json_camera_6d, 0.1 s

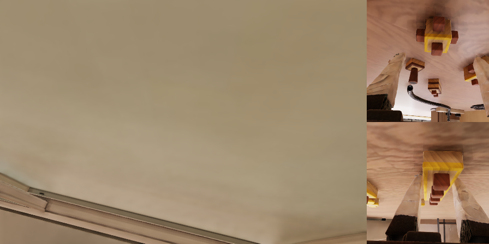R -532 60 1019, -43 17 88, -51 76 -40, 31. L 457 130 932, 33 35 88, -28 -85 44, 71. Camera 952, 0 -46 -89
{"right": {"position": [-0.532, 0.060, 1.019], "rotation": [0.741, 0.627, 0.241, -0.512, 0.759, -0.402], "gripper": 0.031}, "left": {"position": [0.457, 0.130, 0.932], "rotation": [-0.904, 0.388, 0.180, -0.278, -0.853, 0.442], "gripper": 0.071}}

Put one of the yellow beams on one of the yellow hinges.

{"right": {"position": [-0.537, 0.053, 1.006], "rotation": [0.741, 0.627, 0.240, -0.514, 0.760, -0.398], "gripper": 0.000}, "left": {"position": [0.457, 0.130, 0.932], "rotation": [-0.904, 0.388, 0.180, -0.278, -0.853, 0.442], "gripper": 0.072}}
